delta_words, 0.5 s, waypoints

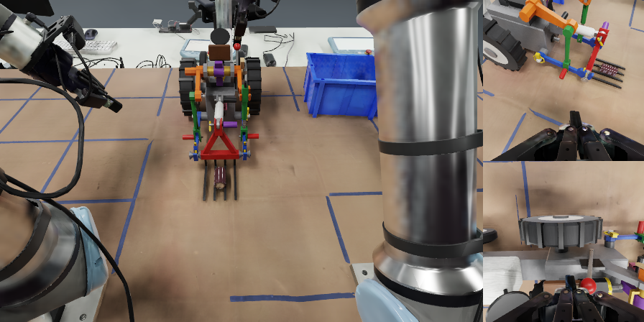R -8 322 813, -13 99 0, 4 0 -100, 0. L -276 351 529, 56 80 23, 42 -3 -91, 0. Camera 562, 1 70 71, 100 -1 0

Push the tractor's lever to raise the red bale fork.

R up 8 near 26 tipaway 0 close 1 L close 1
